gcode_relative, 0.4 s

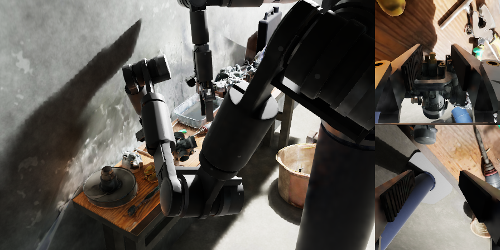R 418 -10 123, -22 16 -96, 68 -68 -27, 56. L 488 109 38, 5 -41 -91, 75 -58 30, 37. Camera -120 886 774, 47 -69 -55, -83 -56 0

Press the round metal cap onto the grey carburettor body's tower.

T1 G91 G1 X-0.2 Y-4.2 Z1.3 A0.1 B-0.2 C0.1 S58.1
T2 G91 G1 X5.9 Y-1.4 Z-0.2 A7.4 B-3.4 C-7.8 S0.0
